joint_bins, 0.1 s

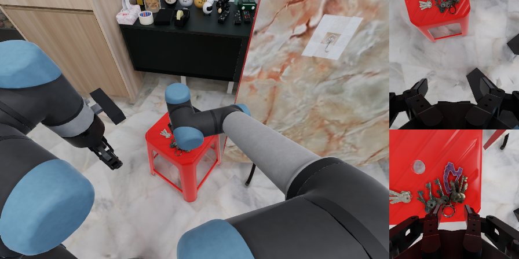R joints -159 -64 99 -124 -90 54, 520 89 78, 0 -1 -100, -55 -84 1, 38. L joints -204 -118 115 -90 -90 17, 333 249 315, 4 -2 -100, -65 -76 -1, 85. Camera 145 2 750, 55 5 -83, 10 -100 0

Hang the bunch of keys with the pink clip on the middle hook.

127 130 130 124 128 127 115 128 128 128 128 128 128 255
